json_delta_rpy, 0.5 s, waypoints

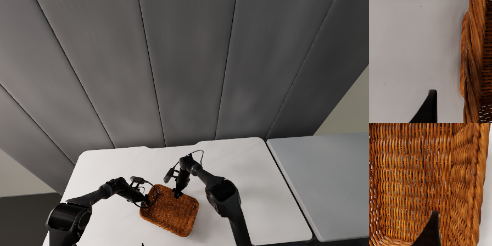R 336 -50 82, -18 23 -96, 85 -45 -27, 69. L 299 143 79, 2 -35 -94, -40 -86 32, 71. Camera -62 -65 1009, 70 -4 -71, -6 -100 -1

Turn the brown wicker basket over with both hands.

{"right": {"position": {"x": -11.0, "y": 6.7, "z": -39.0}, "rotation": {"roll": -1.0, "pitch": 2.9, "yaw": 1.8}, "grip": 0.70}, "left": {"position": {"x": 0.3, "y": -13.8, "z": -37.7}, "rotation": {"roll": 0.0, "pitch": 1.0, "yaw": -0.7}, "grip": 0.70}}
